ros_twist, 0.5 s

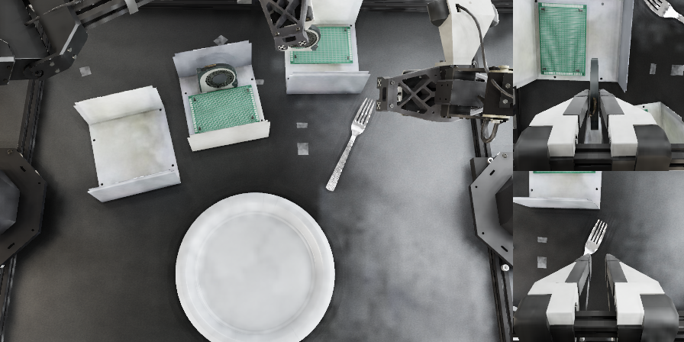R 154 -219 153, 44 16 -89, 8 -99 -14, 14. L 268 -63 147, 1 -29 -96, -100 -5 0, 8. Camera -161 11 788, 29 -1 -96, 0 -100 1

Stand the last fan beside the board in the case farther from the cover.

right_twist: {linear: {x: 0.000, y: 0.000, z: 0.000}, angular: {x: 0.00, y: 0.00, z: 0.00}}
right_gripper: {position: 0.013}
left_twist: {linear: {x: 0.006, y: -0.035, z: -0.085}, angular: {x: -0.01, y: 0.00, z: -0.01}}
left_gripper: {position: 0.000}
